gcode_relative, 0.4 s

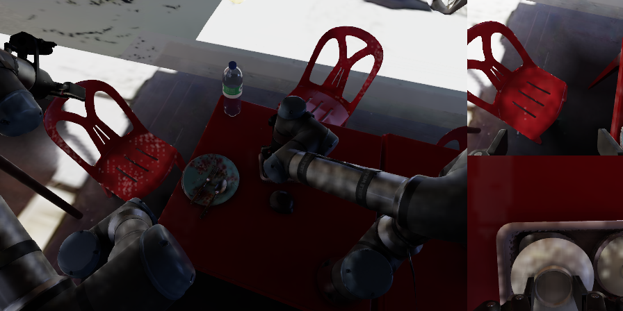R 403 -175 88, 0 0 -100, 8 -100 0, 42. L 368 450 423, 48 1 -88, 2 -100 0, 87. Camera -124 -36 974, 52 3 -85, 6 -100 1

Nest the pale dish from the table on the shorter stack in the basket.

T1 G91 G1 X-0.3 Y0.2 Z-17.1 A0.0 B0.0 C0.0 S28.0
T2 G91 G1 X0.0 Y0.0 Z0.0 A0.0 B0.0 C0.0 S87.3
